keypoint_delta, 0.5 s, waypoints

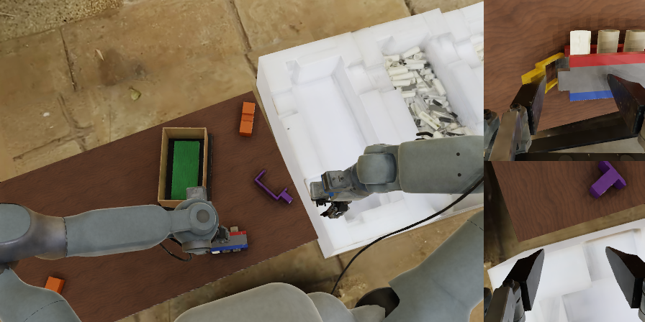R 206 1191 263, -26 97 -3, -12 0 99, 58. L -79 1222 167, 5 100 0, 99 -5 12, 56. Camera 1447, 0 95 30, 100 0 0

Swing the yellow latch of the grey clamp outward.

R500500500500500496499500505 L452497492570458508590505510
